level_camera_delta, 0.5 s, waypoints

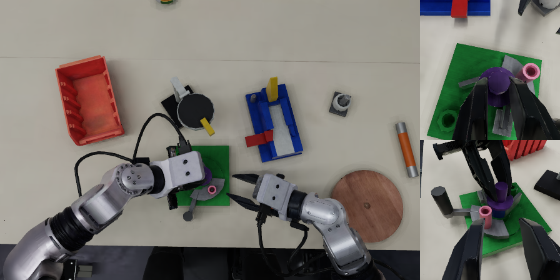R 47 759 79, -87 39 30, 34 2 94, 31. L -18 781 103, 71 69 15, 22 -2 -98, 17. Camera 851, 0 98 21, 100 0 0

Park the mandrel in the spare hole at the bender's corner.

R501501501500500499501 L490470510500500500486
